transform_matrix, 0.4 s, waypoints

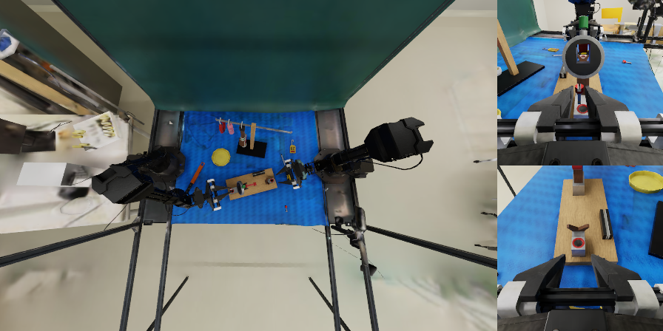R -75 -157 56, -23 84 -48, 96 26 -1, 37. L -141 103 89, 29 -95 -9, -96 -29 0, 12. Camera -158 7 802, 20 0 -98, 1 -100 0
right matrix: -0.122 0.965 -0.233 -0.075 0.469 0.263 0.843 -0.157 0.875 -0.007 -0.485 0.056; gripper: 0.037
left matrix: 0.024 -0.958 0.286 -0.141 -0.085 -0.287 -0.954 0.103 0.996 -0.001 -0.089 0.089; gripper: 0.012

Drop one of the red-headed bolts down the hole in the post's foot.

right matrix: -0.120 0.965 -0.233 -0.075 0.469 0.262 0.843 -0.157 0.875 -0.008 -0.484 0.056
left matrix: 0.027 -0.962 0.273 -0.145 -0.074 -0.274 -0.959 0.103 0.997 0.006 -0.078 0.087; gripper: 0.000
